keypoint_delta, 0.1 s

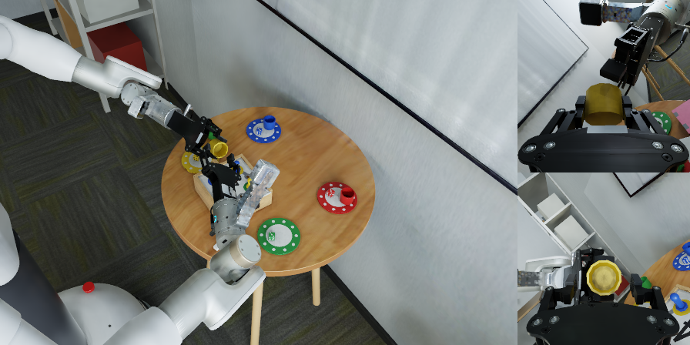R -73 692 651, -16 -4 99, 76 64 15, 58. L -84 694 683, 77 1 -64, -48 68 -56, 36. Camera 911, 2 75 66, 100 -2 0

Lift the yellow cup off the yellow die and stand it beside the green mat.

R499499506504503501497497499 L500500500506492507494508493
